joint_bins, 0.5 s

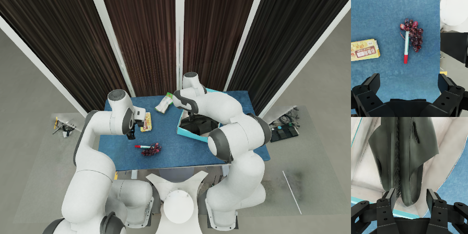R joints 11 15 9 -117 0 119 57, 500 -66 167, -22 -4 -97, -96 -13 23, 45. L joints -1 -42 1 -154 1 111 44, 324 251 313, -1 1 -100, -100 -1 1, 85. Camera -87 -5 1213, 48 3 -88, 2 -100 -2

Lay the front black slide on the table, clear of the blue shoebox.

128 128 128 128 128 128 128 136 128 128 128 128 128 128 128 255
